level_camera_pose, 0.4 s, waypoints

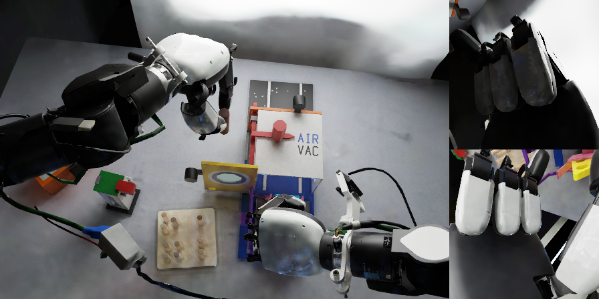R 104 635 143, -1 100 -4, 99 0 -12, 45, tips 46 106 69, 49 36 75, 28 75 5, 41 72 -10, 52 72 -28. L -3 513 289, 73 65 -22, 29 0 96, 15, tips 36 -91 71, 37 -50 73, 22 -73 10, 36 -72 -4, 50 -71 -18. Camera 731, 0 91 41, 100 0 0
R526659286499600496599500488045t500500500i500500500m500500500r500500500l500500500 L499628322573565478529500596015t500500500i500500500m500500500r500500500l500500500

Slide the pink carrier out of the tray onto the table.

R526659286499600496599500488050t500499500 L489632326574565482525499597000
